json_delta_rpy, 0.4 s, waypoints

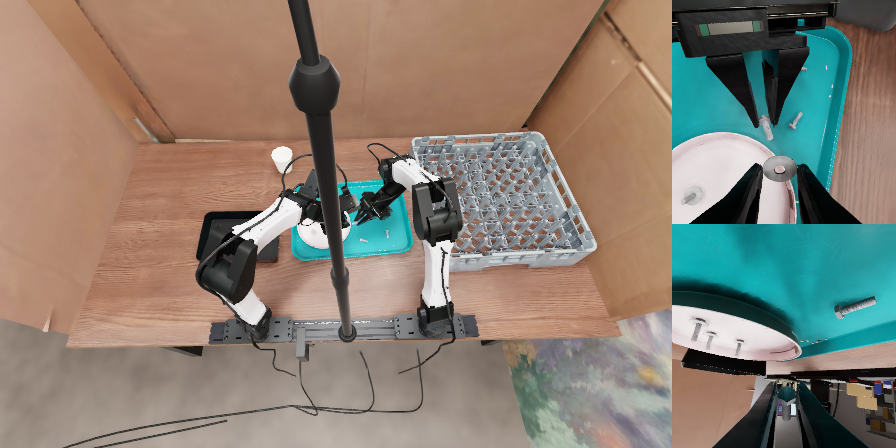R 327 -60 81, -31 65 -69, -84 -53 -13, 10. L 296 -12 134, 16 -60 -78, -95 -31 4, 20. Camera -187 10 989, 49 0 -87, -2 -100 -2

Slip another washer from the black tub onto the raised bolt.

{"right": {"position": {"x": 0.7, "y": 1.3, "z": 21.9}, "rotation": {"roll": 2.6, "pitch": -2.4, "yaw": -1.0}, "grip": 0.00}, "left": {"position": {"x": 2.6, "y": -4.6, "z": 8.2}, "rotation": {"roll": 0.2, "pitch": -1.7, "yaw": 0.8}, "grip": 0.11}}
